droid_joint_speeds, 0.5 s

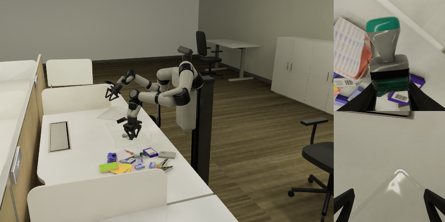R joints 11 44 42 -133 30 75 -35, 502 -406 167, 72 13 -68, 17 -99 -1, 89. L joints -50 52 -53 -117 22 87 -42, 446 199 98, -2 0 -100, -79 -61 1, 37. Torso joints 669. Base. Camera 771 1770 845, -30 -89 -34, -95 32 0

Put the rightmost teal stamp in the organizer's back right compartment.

[0.00, 0.00, 0.00, 0.00, 0.00, 0.00, 0.00, 0.01, -0.72, -0.31, -0.78, 0.32, -0.45, -1.00, -0.62, 1.00, 0.000, 0.000, 0.000, 0.000]
